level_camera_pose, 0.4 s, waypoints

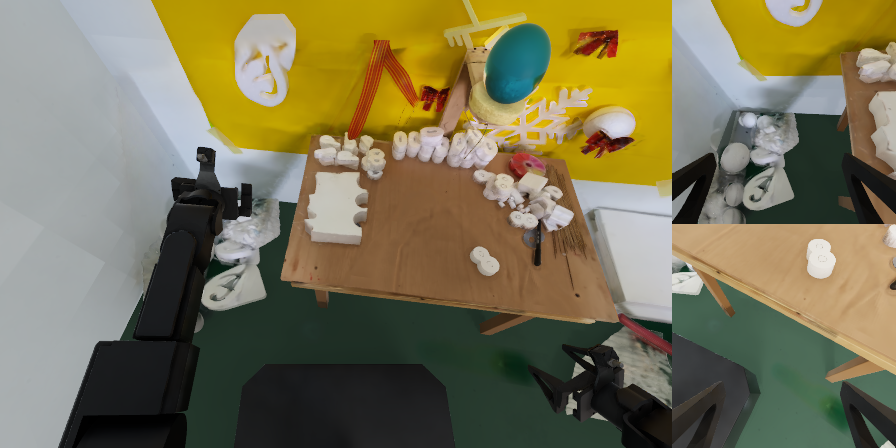R 426 645 59, -31 67 67, 91 0 42, 88. L -246 518 390, -8 54 84, 99 15 0, 99. Base. Camera 735, 0 87 50, 100 0 0
R607661265469567567591500542088 L439630347492554584599515500099 B500500500

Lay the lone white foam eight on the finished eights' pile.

B520500504
